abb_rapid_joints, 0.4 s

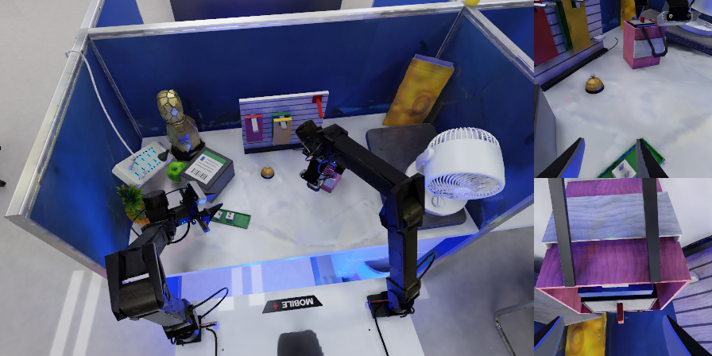R joints 26 117 106 -62 32 -115, 449 -181 163, 44 -36 -82, 67 74 3, 75. L joints 10 87 36 12 67 38, 338 201 141, 46 -85 -25, -88 -47 0, 40. Camera -131 96 939, 56 -7 -83, -12 -99 0
T_ROB_R: MoveAbsJ [26.4,117.2,106.1,-62.3,31.7,-115.2], vmax, fine, tool0;
T_ROB_R: g_MoveTo 74.9;
T_ROB_L: MoveAbsJ [9.8,86.9,36.3,12.1,66.8,37.7], vmax, fine, tool0;
T_ROB_L: g_MoveTo 40.2;

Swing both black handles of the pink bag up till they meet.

T_ROB_R: MoveAbsJ [21.9,99.4,83.9,-46.5,14.3,-102.0], vmax, fine, tool0;
T_ROB_R: g_MoveTo 71.6;
T_ROB_L: g_MoveTo 40.1;
